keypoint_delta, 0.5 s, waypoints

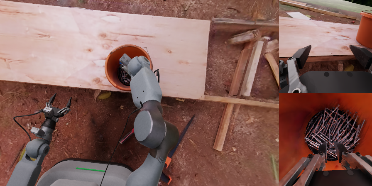R -46 1108 190, -15 99 8, 64 3 77, 20. L -416 1038 54, 27 33 90, 96 -15 -23, 92. Camera 1166, 0 100 7, 100 0 0

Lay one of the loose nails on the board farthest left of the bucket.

R498520502503501503497501496 L540453535479489506548536473
